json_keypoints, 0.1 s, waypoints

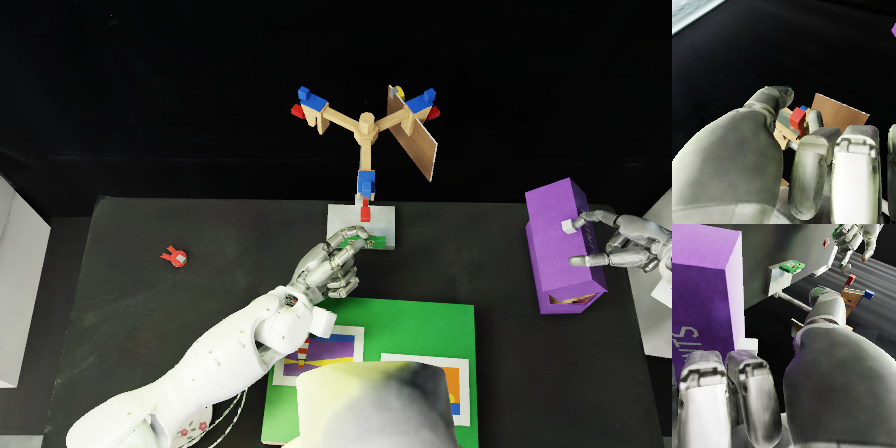R 502 -379 237, -4 73 -69, -84 34 42, 93, tips -62 -45 199, -60 -152 199, -22 -77 99, -1 -79 92, 17 -86 81. L 514 10 236, 24 -83 50, 70 -21 -68, 27, tips -45 80 196, -44 115 196, -20 76 100, 0 78 94, 19 84 83. Camera 49 44 1232, 45 1 -90, 2 -100 -1
{"right": {"points": [507.2, -466.6, 319.2, 549.6, -398.6, 213.7, 454.7, -360.1, 260.4], "thumb": [-61.9, -45.3, 199.4], "index": [-60.1, -152.3, 198.7], "middle": [-21.6, -77.0, 99.5], "ring": [-1.2, -79.3, 92.0], "little": [16.6, -85.6, 80.6]}, "left": {"points": [484.8, 109.8, 176.2, 530.3, 5.1, 220.1, 496.9, 14.9, 252.4], "thumb": [-45.1, 80.3, 195.5], "index": [-43.7, 115.4, 196.2], "middle": [-20.3, 75.9, 100.0], "ring": [-0.1, 77.5, 93.9], "little": [18.8, 84.4, 83.1]}}

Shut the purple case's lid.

{"right": {"points": [511.3, -452.2, 313.5, 551.7, -388.6, 203.9, 452.0, -352.5, 248.4], "thumb": [-61.8, -45.5, 199.5], "index": [-59.8, -151.8, 198.9]}, "left": {"points": [484.6, 109.2, 175.8, 531.3, 4.9, 219.5, 497.3, 14.5, 252.2], "thumb": [-44.3, 81.8, 195.0], "index": [-43.5, 114.9, 196.0], "middle": [-20.4, 76.0, 99.9], "little": [18.7, 84.5, 83.0]}}
